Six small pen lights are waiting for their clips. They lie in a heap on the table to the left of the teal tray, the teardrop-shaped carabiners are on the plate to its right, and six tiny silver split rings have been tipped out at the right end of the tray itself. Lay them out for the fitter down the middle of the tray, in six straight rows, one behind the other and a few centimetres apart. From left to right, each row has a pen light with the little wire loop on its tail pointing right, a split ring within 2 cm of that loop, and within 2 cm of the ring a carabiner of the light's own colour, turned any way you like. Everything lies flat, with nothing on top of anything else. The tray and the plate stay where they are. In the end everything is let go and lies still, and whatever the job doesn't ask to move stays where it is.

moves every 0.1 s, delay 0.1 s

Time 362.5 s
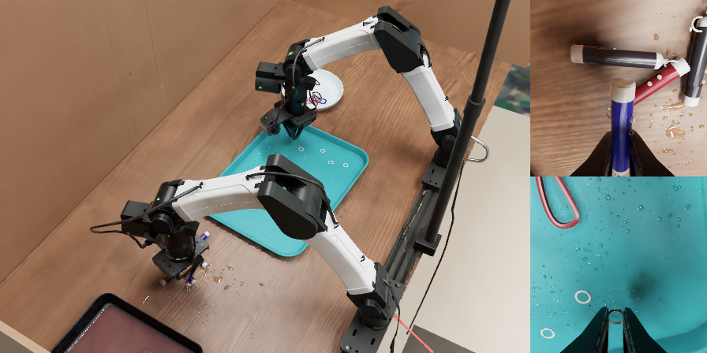C548 R517768525501600499442501582012 L456764414501600499565500576012

R463484474502498505500 L492470502502488507500
R466495472501499502500 L494473501502488506500
R467497472 L492474502502488507500
R464495472501499503500 L492474502502487507500
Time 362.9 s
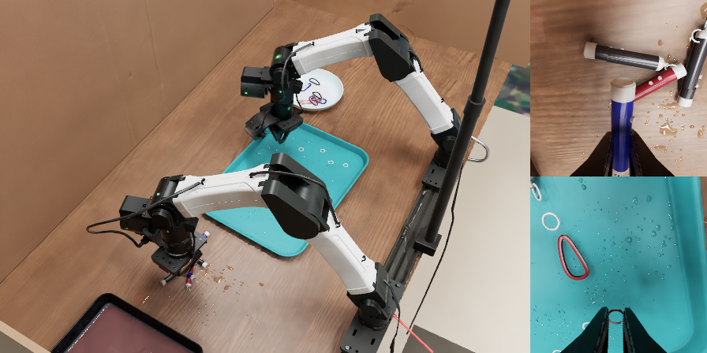C548 R507768516501600499441501580012 L456763414501600499557500582012

R462490470501499504500 L493474503502485507500
R461488469501499504500 L493474504503484507500
R471488478502499505500 L493474504502487507500
R481496486502499505500 L495474509502487507500
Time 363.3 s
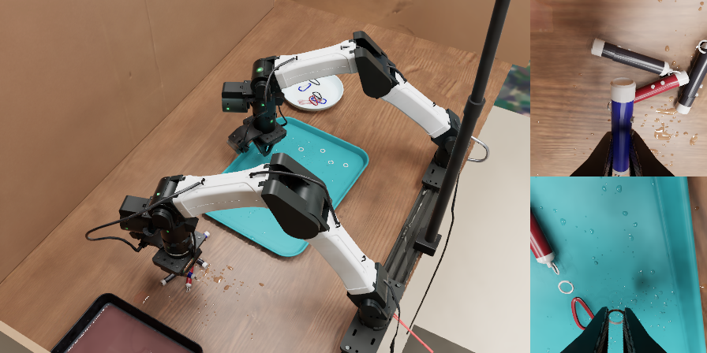C548 R497769506501600499439501580012 L456763414501600499546500589012

R489503493501499503500 L497474514503485507500
R494510497501499501500 L500474523503484507500
R498514497501498501500 L504475528503482507500
R499506498 L508475534503481506500
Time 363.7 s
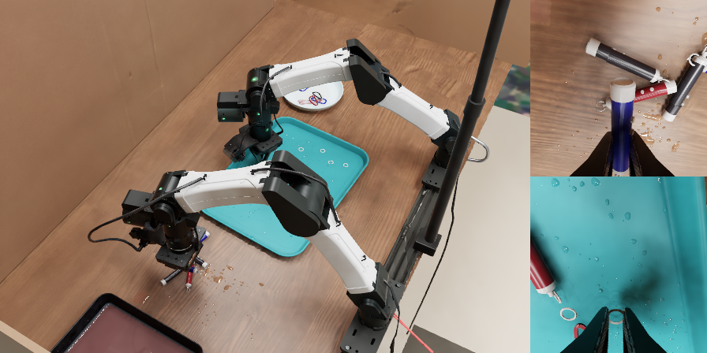C548 R496775505502600499440502580012 L457762419500600500534500594012

R501500497 L511477537503480505500
R498494497 L513480538504480504500
R497493498501498502500 L514481538504480504500
R497493498501498502514 L514481537504479504500
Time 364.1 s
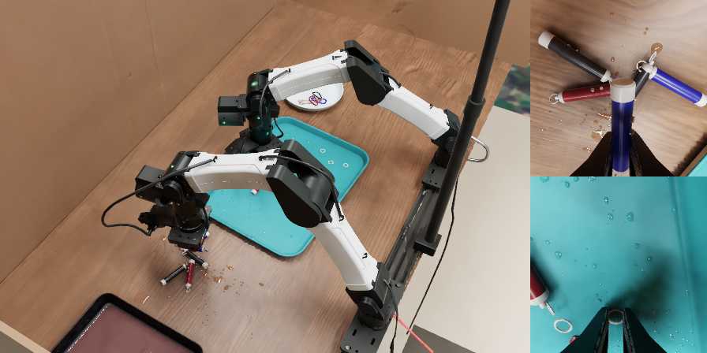C548 R497776505504600499440503580012 L461761431499600500519500598012

R497493498501498502512 L514481538504479504500
R493479498501498504506 L512481533504480503500
R490465498501498507500 L509481529504482503500
R484451499501499510500 L506481526504484504500
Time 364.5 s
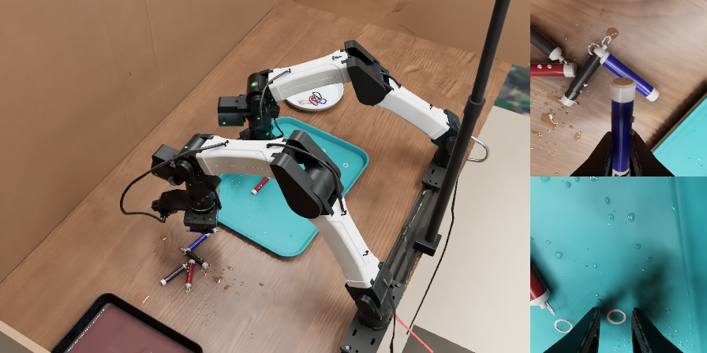C548 R497775505504600500439503579023 L466761442499600500502500600012

R483451499501499511500 L502481520504487504500
R486446503501499511500 L504481527504487504500
R493443506501498508500 L506481533504485504500
R499449519501498508515 L509483540504483503500
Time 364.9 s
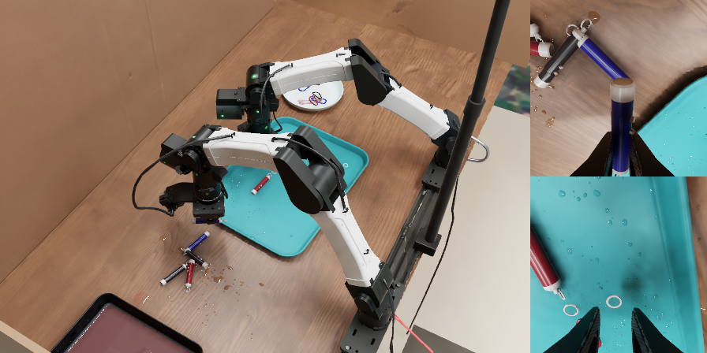C548 R497768504503600500439502579023 L468759449498600501491498600012

R500457533501497510515 L512486541504481501500
R508467543501497508507 L510491536503481500500
R513475551501498505500 L509494531502482500500
R515480549501497504500 L508494528502484500500
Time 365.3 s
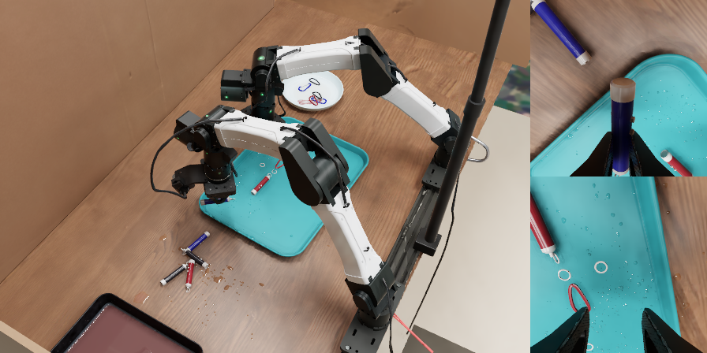C548 R499762514499600500438499579037 L473758461497600503477497597012

R515482546502496504500 L507493527502485500500
R515480544502496504500 L507492527503485500500
R515478545502496505500 L507493527503485500500
R515478547502496505500 L509493528502486500500
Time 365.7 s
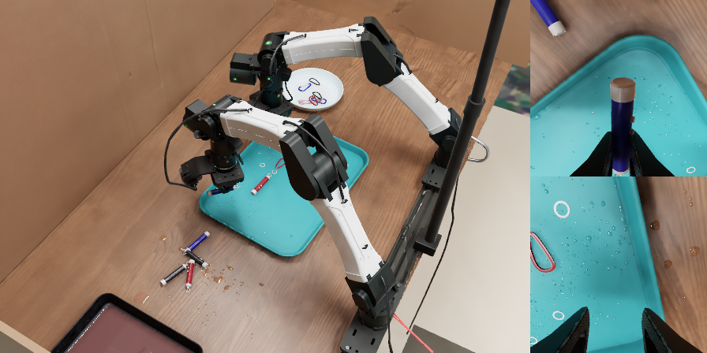C548 R504762528500600500437500578037 L476758469497600503464496593012

R516479547502496505500 L509493528502486500500
R515479546503496505500 L509493528502486500500
R510480532503496504500 L505493519502489500500
R511480532503496504500 L505493519502489500500
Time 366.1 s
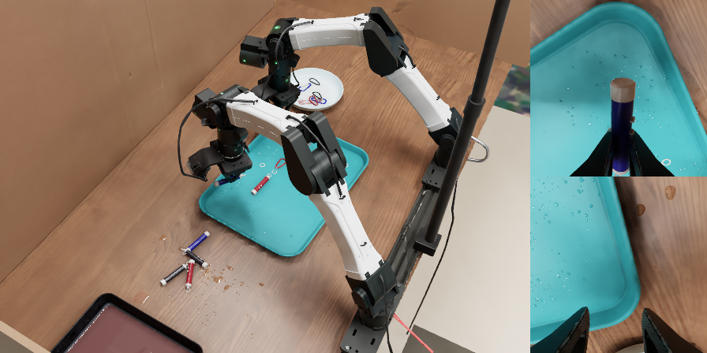C548 R509762542500600501437499578038 L479758477497600503455496589012

R512480535503496504500 L506493521502489500500
R516480543502496504500 L508494527502488500500
R512480535502497504500 L508495520502491500500
R511482534502497504500 L507495520502490500500
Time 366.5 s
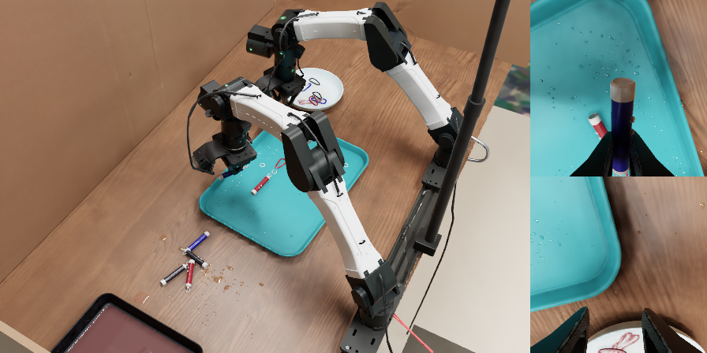C548 R513762552500600501436499577038 L481758483498600503447496585012

R510484535502496504500 L507493520502489500500
R513486541502496503500 L508494525502488500500
R509487535502497503500 L508495519502491500500
R511493535501497502500 L507495518502490500500
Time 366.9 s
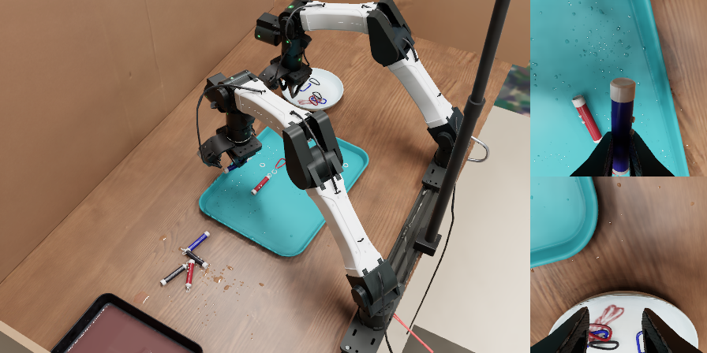C548 R517760562498600502435497576038 L484757489498600504440496580012

R513499536500496500500 L506494517502489500500
R516503542500496499500 L506493520502488500500
R512501533 L506495515501491500500
R512498533501497501500 L506497514502489500500
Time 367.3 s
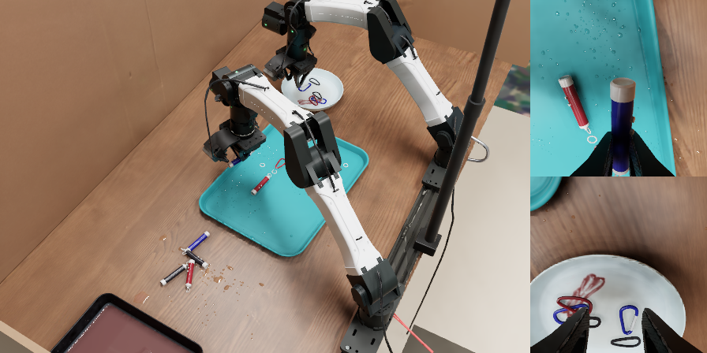C548 R522762573499600502434498575038 L486757494498600504433495574012

R513495535501496501500 L505497513503487500500
R510494531501497501500 L504496511503488500500
R510504525 L504506509501488499500
R507510517500497500500 L504515507500487499500
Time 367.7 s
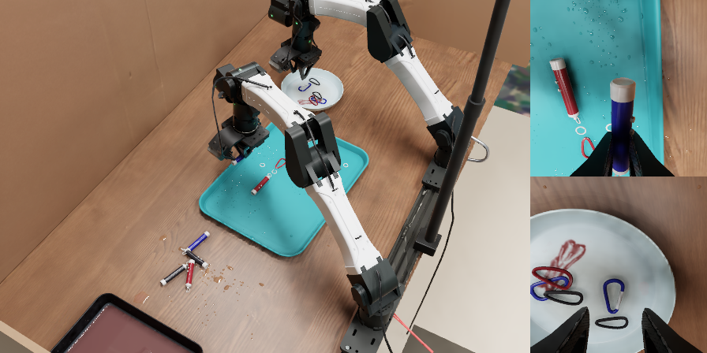C548 R525762580500600502433498574038 L487758496497600505425495567012

R506512511499497500500 L504519505499488498500
R506512508 L505519501497490498500
R507510506499499499500 L506519497496493497500
R509510502498499498500 L505517497497495497500
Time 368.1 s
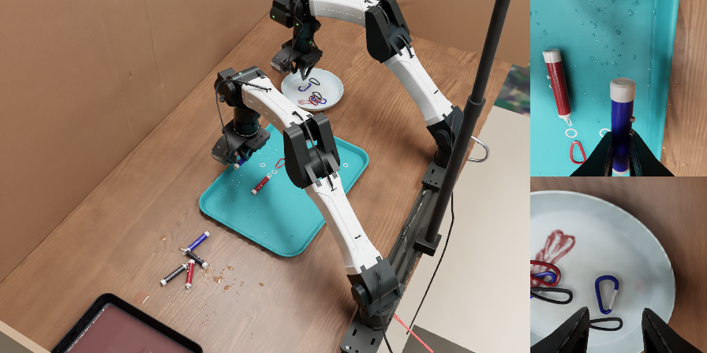C548 R525765582500600502431498572038 L487763497499600503419497559012

R508508502 L505515497497496498500
R508509502 L505513498498496498500
R507508503498499499500 L504512498497497498500
R507507503 L505512498497497498500
